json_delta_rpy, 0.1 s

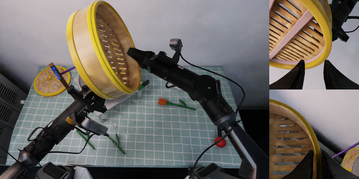R 321 -9 486, 54 84 3, 55 -33 -77, 9. L 231 75 443, 54 -73 41, -8 -53 -84, 25. Camera -17 -15 849, 50 1 -87, 1 -100 0

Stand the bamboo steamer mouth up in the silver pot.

{"right": {"position": {"x": 0.5, "y": -0.3, "z": -0.1}, "grip": 0.00}, "left": {"position": {"x": -2.6, "y": 0.8, "z": 2.1}, "rotation": {"roll": -1.2, "pitch": 4.1, "yaw": 0.0}}}
